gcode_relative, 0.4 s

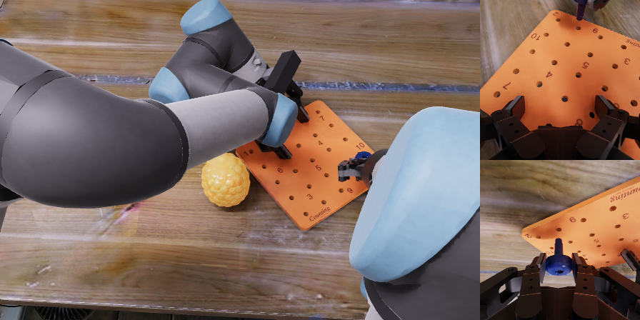R 537 -207 74, 64 10 -76, -14 99 1, 32. L 625 -92 23, -23 -57 -79, -93 37 0, 85. Camera 6 -17 881, 55 2 -84, 4 -100 0

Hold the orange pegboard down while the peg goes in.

T1 G91 G1 X0.3 Y0.2 Z-2.9 A0.2 B0.1 C-0.1 S0.5
